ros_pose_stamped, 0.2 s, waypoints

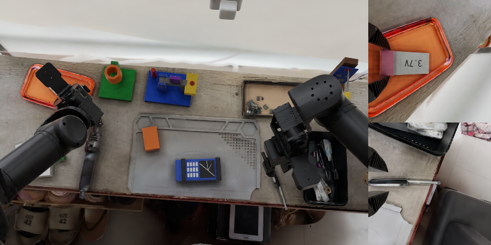R 327 -197 56, -26 -9 -96, -33 94 0, 28. L 524 401 25, 39 42 -82, 74 -67 1, 39. Camera 155 48 1155, 26 1 -97, 4 -100 0
right_pose: {position: {x: 0.3270, y: -0.1966, z: 0.0564}, orientation: {x: 0.167, y: -0.976, z: 0.021, w: 0.138}}
right_gripper: {position: 0.0282}
left_pose: {position: {x: 0.5244, y: 0.4009, z: 0.0251}, orientation: {x: -0.872, y: -0.387, z: -0.274, w: 0.118}}
left_gripper: {position: 0.0395}

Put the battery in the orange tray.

right_pose: {position: {x: 0.3273, y: -0.1964, z: 0.0565}, orientation: {x: 0.168, y: -0.976, z: 0.020, w: 0.138}}
right_gripper: {position: 0.0277}
left_pose: {position: {x: 0.5223, y: 0.4016, z: 0.0220}, orientation: {x: -0.872, y: -0.387, z: -0.273, w: 0.121}}
left_gripper: {position: 0.0520}
